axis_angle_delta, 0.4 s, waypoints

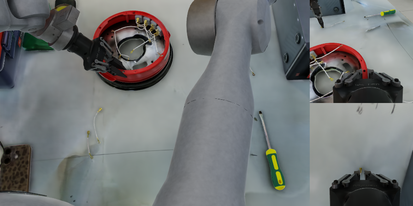R 638 -424 11, 4 1 -100, 27 -96 0, 12. L 489 -95 69, -14 -69 -71, -98 20 0, 14. Camera 9 -194 904, 42 2 -91, 1 -100 -2

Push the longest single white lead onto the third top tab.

right position: 0.0 0.2 0.1; gripper: 0.0
left position: -0.2 0.0 -0.3; rotation: 0.89 0.09 -0.45 0.3; gripper: 0.0
